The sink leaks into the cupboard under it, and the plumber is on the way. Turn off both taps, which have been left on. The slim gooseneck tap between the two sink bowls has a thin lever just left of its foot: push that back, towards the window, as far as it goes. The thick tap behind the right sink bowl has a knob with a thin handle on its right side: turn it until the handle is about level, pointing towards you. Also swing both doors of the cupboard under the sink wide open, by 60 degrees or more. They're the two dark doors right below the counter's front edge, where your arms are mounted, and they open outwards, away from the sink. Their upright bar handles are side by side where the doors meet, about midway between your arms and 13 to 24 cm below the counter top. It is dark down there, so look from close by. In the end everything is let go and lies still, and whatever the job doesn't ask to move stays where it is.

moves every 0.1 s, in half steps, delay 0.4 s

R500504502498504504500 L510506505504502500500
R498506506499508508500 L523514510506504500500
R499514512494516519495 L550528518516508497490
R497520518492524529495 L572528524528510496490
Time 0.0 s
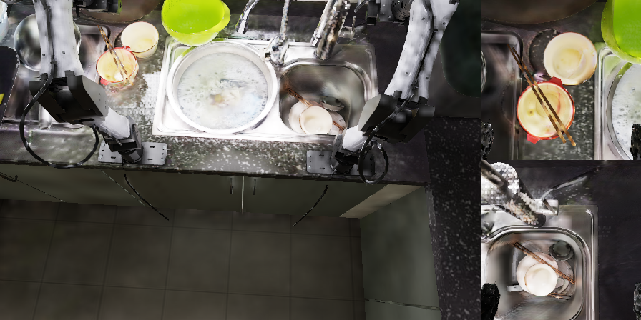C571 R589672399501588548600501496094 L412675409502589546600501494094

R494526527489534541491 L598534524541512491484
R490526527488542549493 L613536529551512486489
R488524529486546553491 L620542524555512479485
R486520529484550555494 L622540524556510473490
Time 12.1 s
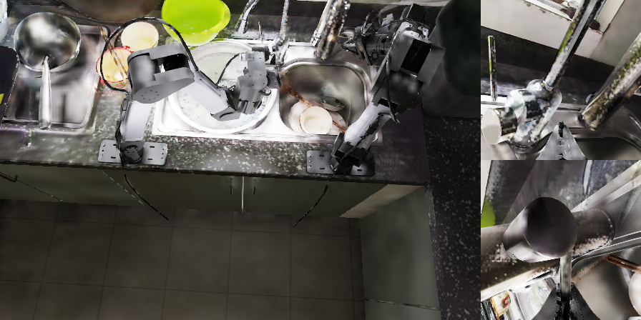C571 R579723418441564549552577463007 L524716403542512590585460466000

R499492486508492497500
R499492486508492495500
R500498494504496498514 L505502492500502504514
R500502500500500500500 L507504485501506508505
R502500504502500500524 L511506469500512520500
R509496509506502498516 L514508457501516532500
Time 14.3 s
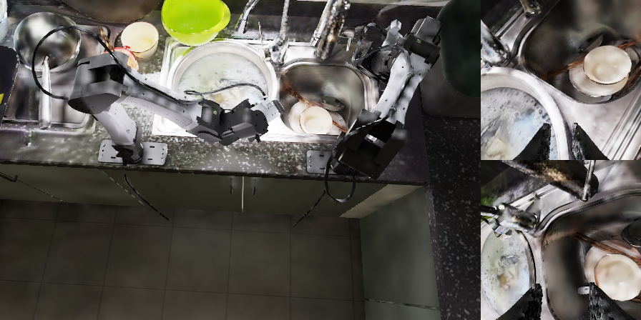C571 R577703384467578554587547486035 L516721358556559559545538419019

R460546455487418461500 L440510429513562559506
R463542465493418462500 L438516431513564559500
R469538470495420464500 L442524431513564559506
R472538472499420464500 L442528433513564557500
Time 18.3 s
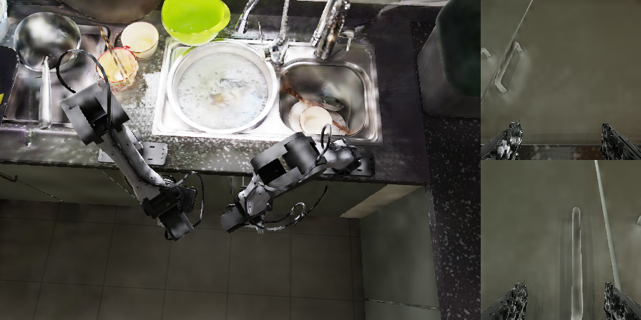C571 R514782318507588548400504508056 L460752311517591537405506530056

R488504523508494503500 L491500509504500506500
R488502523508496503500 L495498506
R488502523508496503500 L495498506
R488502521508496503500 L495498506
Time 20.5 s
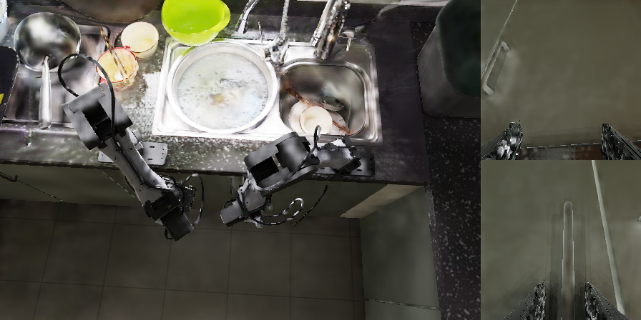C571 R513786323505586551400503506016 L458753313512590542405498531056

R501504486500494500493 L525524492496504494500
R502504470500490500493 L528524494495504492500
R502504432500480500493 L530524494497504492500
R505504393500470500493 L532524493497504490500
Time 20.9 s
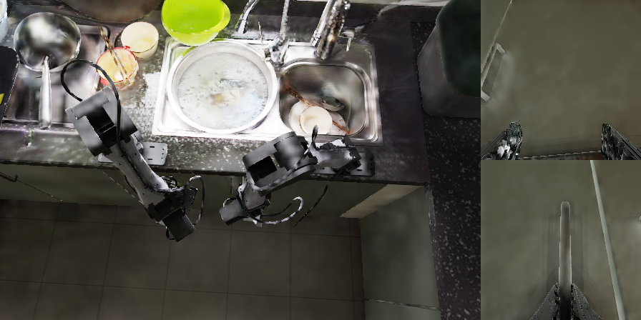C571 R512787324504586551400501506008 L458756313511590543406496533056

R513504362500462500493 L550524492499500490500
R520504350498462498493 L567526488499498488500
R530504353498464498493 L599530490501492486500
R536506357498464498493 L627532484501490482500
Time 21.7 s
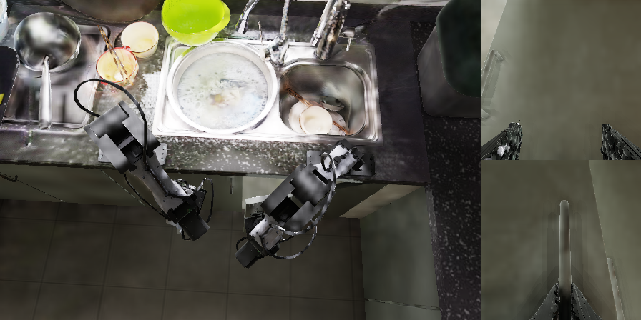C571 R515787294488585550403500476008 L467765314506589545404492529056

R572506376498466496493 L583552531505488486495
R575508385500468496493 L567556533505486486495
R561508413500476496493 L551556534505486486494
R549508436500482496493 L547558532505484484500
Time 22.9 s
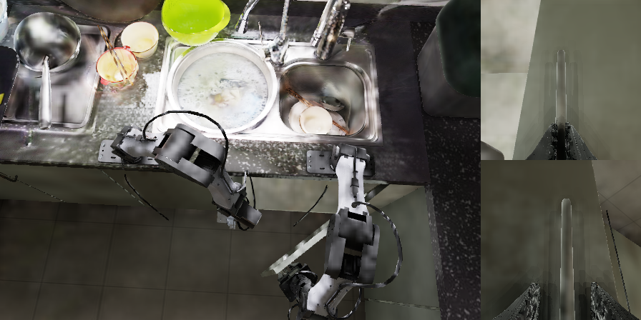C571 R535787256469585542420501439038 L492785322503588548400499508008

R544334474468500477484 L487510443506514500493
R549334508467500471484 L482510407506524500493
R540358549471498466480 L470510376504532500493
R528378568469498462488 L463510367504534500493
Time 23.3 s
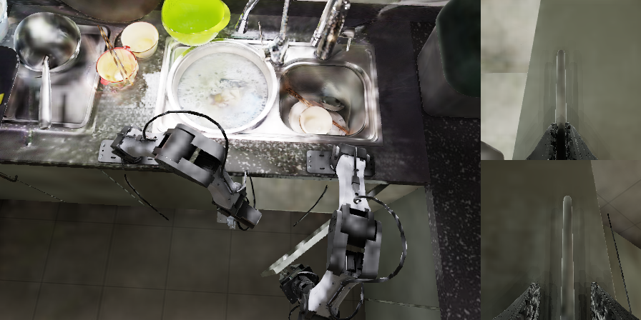C571 R536778251473589537420500441038 L492785322503588548400499508008

R504416594469498464491 L458510375504532500493
R493444605467498467500 L454510385504530500493
R495482591466494473500 L461510417504522500493
R497508566462490477500 L471510442504514500493
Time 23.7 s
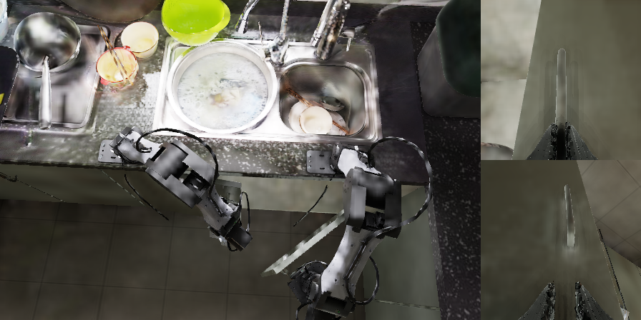C571 R540756256482596522420499440011 L488785303512587547403500526008

R504540524463488485495 L484510477504506500530
R507558493465488489495 L496510498504498500530
R512560455463488493500 L498498502502496500522
R519560436465488493500 L501484492498496500500
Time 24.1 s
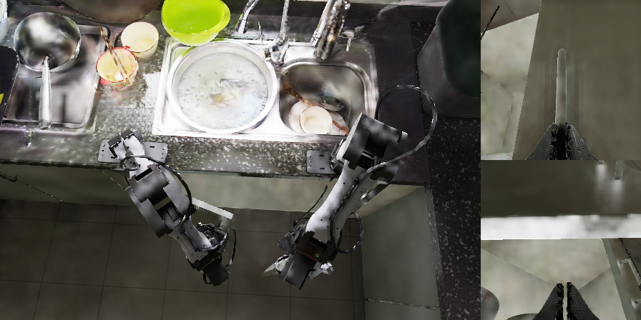C571 R538752279497599515417506444006 L481785285521587544410500543008

R535544415467486489500 L496454476492496501500
R548526402467482487500 L495424462486496501500
R565506388464478483500 L492386456476494504495
R573496384462478479500 L490358455468494505495
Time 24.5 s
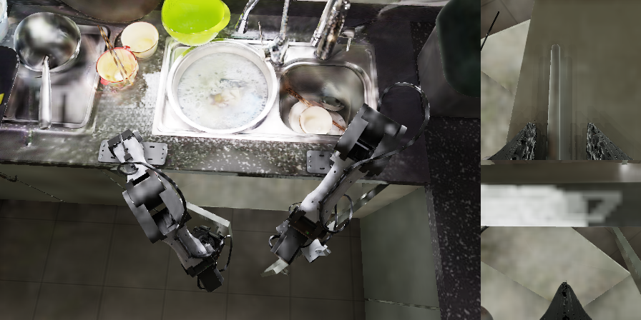C571 R539762282502600507420506441000 L479786285520586546410497544037

R582490377460474471500 L480348480465494509484
R590488376459472467500 L471350510463496515487
R597484382461470463500 L470374551464498521483
R599482389463468461500 L482394574462500523489
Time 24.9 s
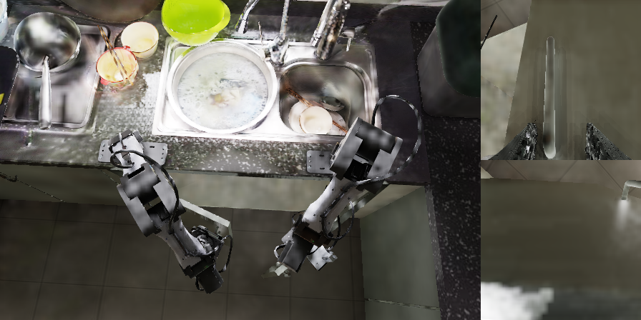C571 R546767274506600499427504432000 L478774281517590540410498543033

R606480395463464459500 L494434599464500521491
R610480401462462457500 L499462610463504519500
R609478411464462457500 L498500595465508513494
R608476417466464457500 L506524568462512505500
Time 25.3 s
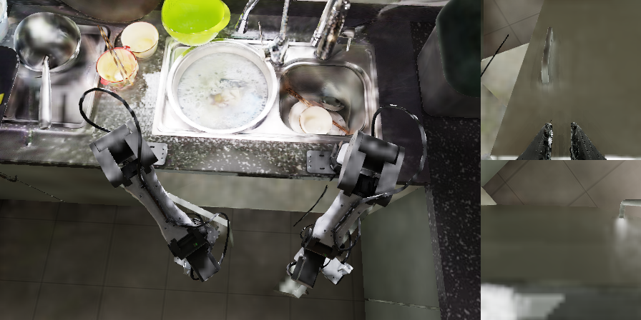C571 R557768261519598489437504422000 L474753287508597523408498540010

R591474430471472462500 L512552519464514497500
R575472442475478468500 L517570487465514493500
R542462448476488476514 L514568449465514489500
R514456451476496482514 L504566429463514493500
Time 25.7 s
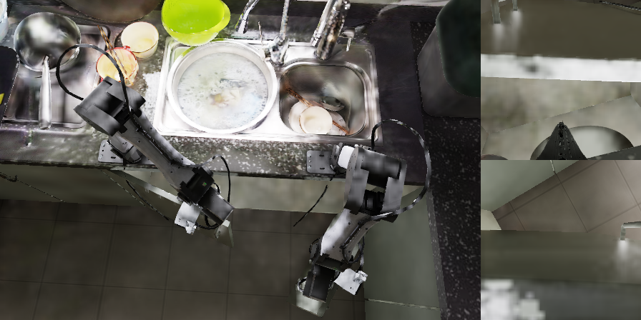C571 R570769251536592485451505413000 L470751309494599512407490536000

R478440448473506488540 L484542403458516497500
R449424442467514493534 L468522378452520502500
R427408440462522497540 L445506368447524510500
R421390436458522499536 L420502360440524521500
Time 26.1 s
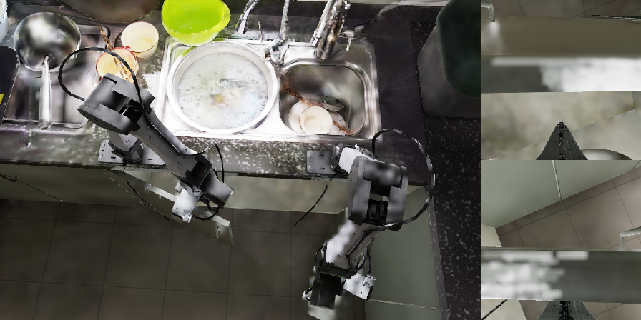C571 R576768247545588483458504409014 L466762310490599501410490542000

R439398443460516501538 L399498370437526533500
R456412451466510499521 L392494380435526539500
R483434459474504496508 L389490389432530546500
R497444462476500496500 L381486395430532550500
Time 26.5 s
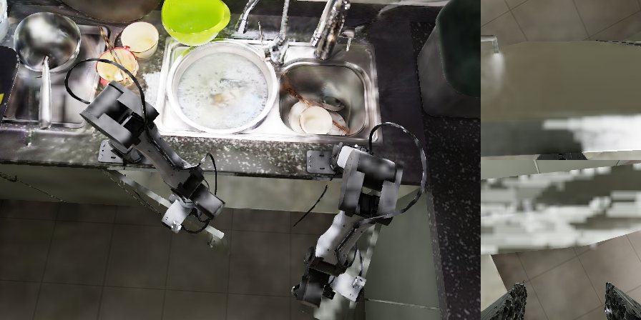C571 R564762244541586471447496415073 L458766296484598486417495556000

R505446461478496496500 L372480404430536556500
R505446461478496496500 L362474413429538560500
R505448463478496496500 L368468427433538562500
R505448461478496496500 L375464440437534561500
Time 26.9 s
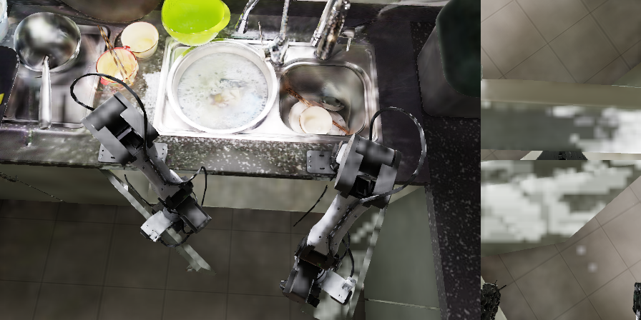C571 R558758243537586464443491419094 L440768283461586469428492569000

R505448461478496496500 L406462454446526551500
R505446461478496496500 L436462457453516540500
R505446461478496496500 L490458453457502520524
R505448461478496496500 L530456445460490507524
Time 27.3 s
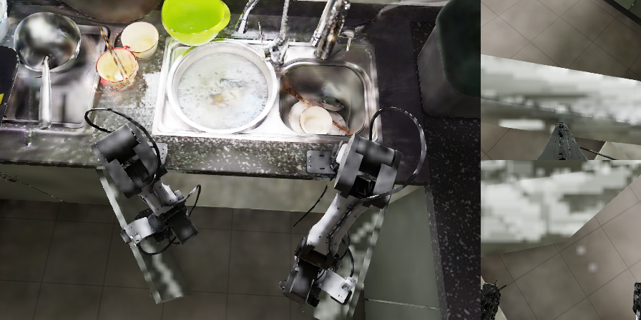C571 R558758243537586464443491419094 L419769276431562463446489583000

R505446461478496496500 L575444440459478493540
R505446461478496496500 L609432435455468486540
R505448461478496496500 L611428439454470482540
R505446461478496496500 L596434448460476481540
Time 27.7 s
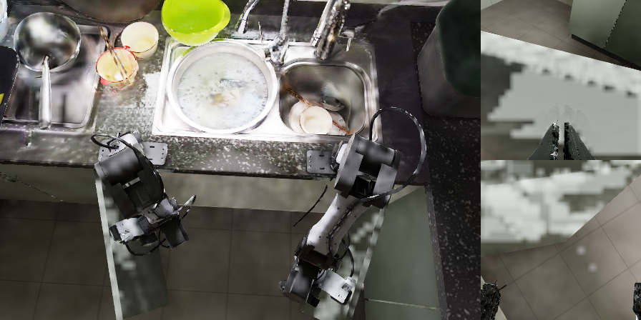C571 R558758243537586464443491419094 L411766274421546461452491587023

R505446461478496496500 L557452463469488489526
R505446461478496496500 L536464469475494492511
R505446461478496496500 L524470472477498494500
R505446461478496496500 L522472472479498494500
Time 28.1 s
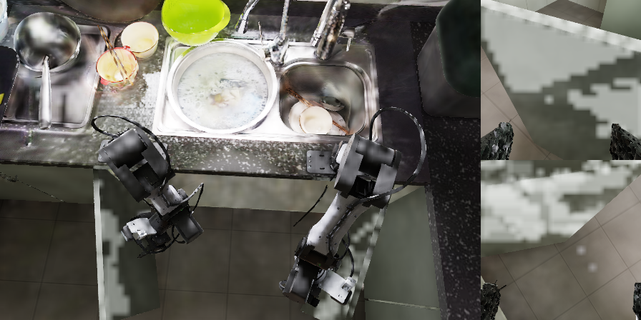C571 R558758243537586464443491419094 L425760269431545443438505579083

R505452465480496496500 L522472472479500494500
R506470477486498497500 L522472472479498494500
R505488492494498497500 L522472472479498494500
R506498498 L522472472479498494500
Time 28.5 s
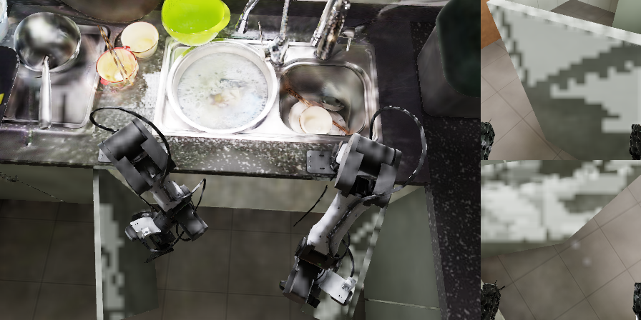C571 R558755241538584461443488419094 L427759269433545441437506577093

R504500498 L522472472479498494500
R504500498 L522472472479498494500
L520472472479498494500
L522472472479498494500
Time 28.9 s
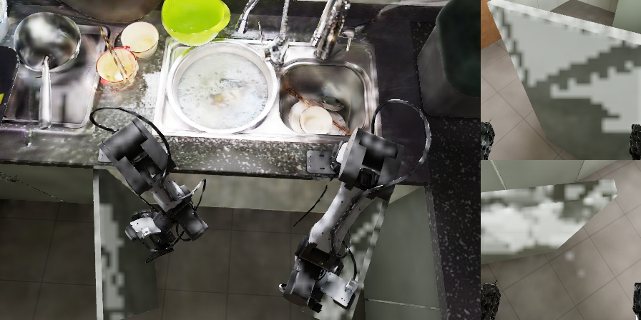C571 R559752239539582458443485419094 L427759269433545441437507577093

L518474476482498495500
L516478479486498497500
L516480481486498497500
L516480481488498495500
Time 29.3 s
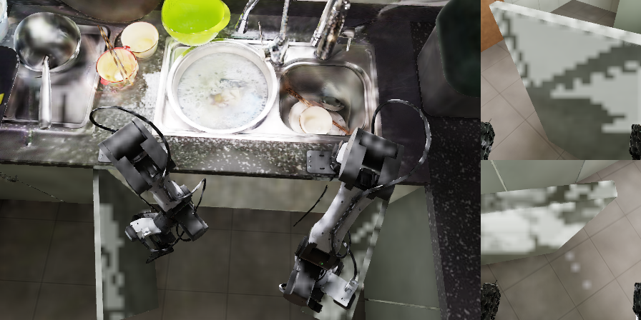C571 R559752239539582458443485419094 L427758268433544440437510577093

L516480481488498495500
L516480481488498495500
L516482481488498497500
L517482483488498497500
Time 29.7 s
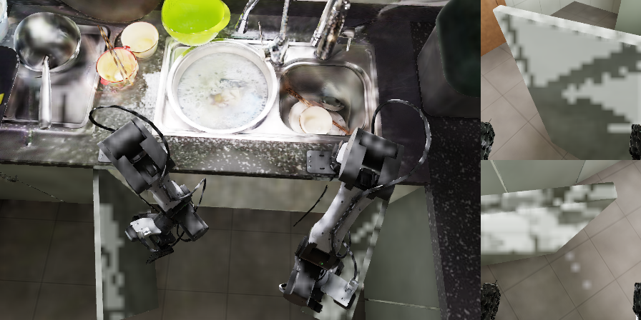C571 R559751238540581457443485419094 L427758268433544440437510577093

L515484483490498497500
L513486485490500497500
L511486487490500497500
R500502502 L511486487492500499500
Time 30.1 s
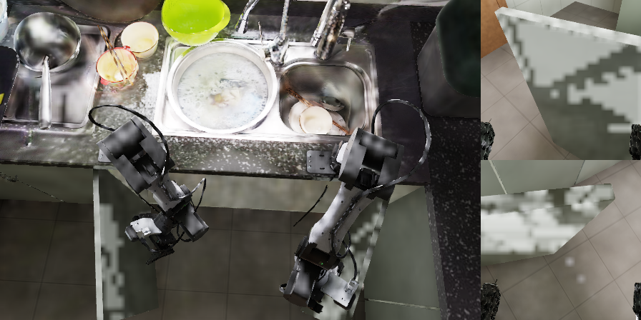C571 R559751238540581457444484419094 L428757267434543439437511577093

L509486489492500499500
L509486489492500499500
L507488491492500499500
L507488491492500499500
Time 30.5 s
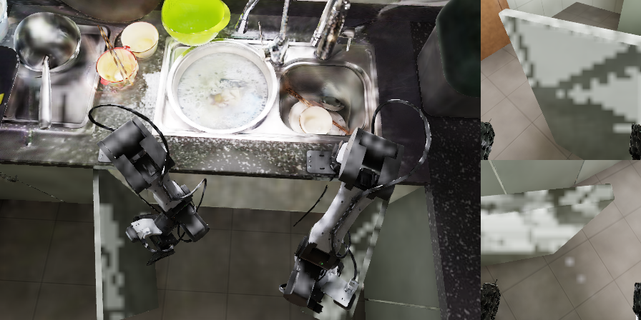C571 R559751238540581457444484419094 L428757267434543439437512577093

L507488491492500499500
L507488491492500499500
L507488491492500499500
L507490491494500498500
L505492492
L504494496
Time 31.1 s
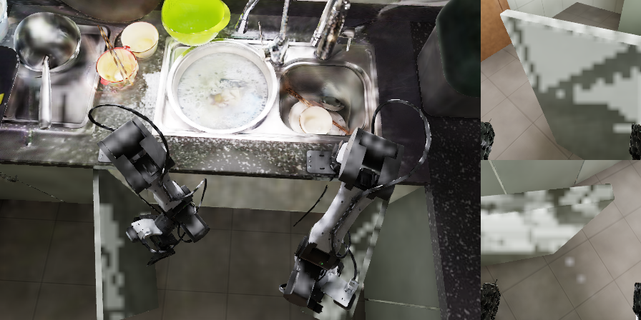C571 R559751238540581457444484419094 L429757266434543439437513577093

L502496498
hold
hold
hold
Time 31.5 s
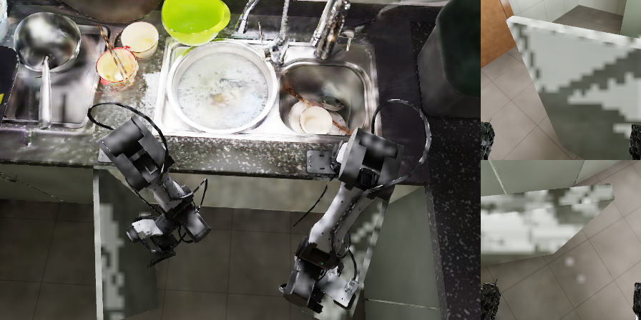C571 R559751238540581457444484419094 L429755265434542437437515576093

done
